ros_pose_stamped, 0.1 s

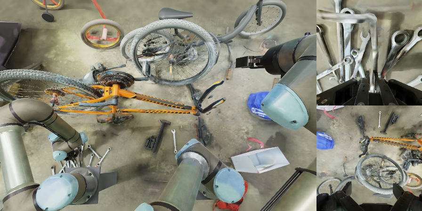R 376 -364 985, 46 2 -89, 0 100 3, 87. L 142 594 43, -44 -8 -89, 41 -90 -12, 11. Camera 73 -46 1471, 33 -2 -94, -3 -100 1
right_pose: {position: {x: 0.3757, y: -0.3636, z: 0.9851}, orientation: {x: 0.005, y: 0.972, z: 0.012, w: 0.235}}
right_gripper: {position: 0.0870}
left_pose: {position: {x: 0.1421, y: 0.5940, z: 0.0430}, orientation: {x: -0.948, y: -0.221, z: 0.229, w: 0.011}}
left_gripper: {position: 0.0111}

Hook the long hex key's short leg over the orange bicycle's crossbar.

right_gripper: {position: 0.0876}
left_pose: {position: {x: 0.1450, y: 0.5957, z: 0.0604}, orientation: {x: -0.949, y: -0.221, z: 0.226, w: 0.012}}
left_gripper: {position: 0.0000}
